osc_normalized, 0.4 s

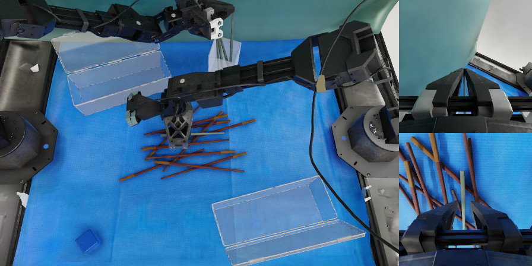R 39 43 32, 0 3 -100, 100 1 0, 18. L 296 -91 214, 40 -91 -6, -87 -40 27, 2. Camera -316 4 798, 42 -2 -91, -2 -100 1

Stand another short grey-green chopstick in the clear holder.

[-0.002, -0.001, -0.003, 0.000, 0.000, 0.000, 0.36, -0.009, -0.001, -0.067, 0.006, 0.005, -0.001, 0.35]
